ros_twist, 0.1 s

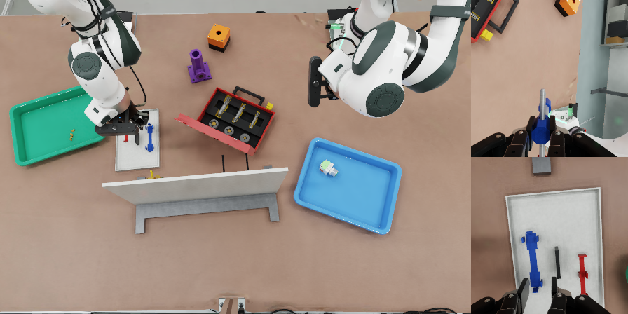R 403 -326 96, 0 0 -100, 5 -100 0, 31. L 317 295 295, -71 -4 -70, -70 -4 71, 21. Camera 850 35 1043, -33 -1 -94, 0 100 -1

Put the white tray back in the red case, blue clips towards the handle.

right_twist: {linear: {x: 0.015, y: -0.020, z: -0.032}, angular: {x: -0.01, y: 0.02, z: 0.09}}
right_gripper: {position: 0.031}
left_twist: {linear: {x: 0.000, y: 0.000, z: 0.000}, angular: {x: 0.00, y: 0.00, z: 0.00}}
left_gripper: {position: 0.000}
